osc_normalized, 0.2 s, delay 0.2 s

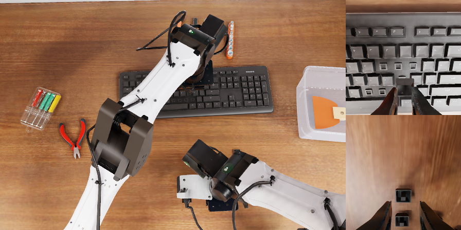R 154 -82 35, 3 2 -100, 100 1 3, 27. L 435 -34 63, 11 -2 -99, 1 -100 2, 15. Camera 27 35 897, 36 -2 -93, -3 -100 1

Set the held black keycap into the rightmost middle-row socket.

[0.000, 0.000, 0.000, 0.000, 0.000, 0.000, 0.44, -0.003, 0.002, -0.006, 0.005, -0.003, 0.000, 0.75]
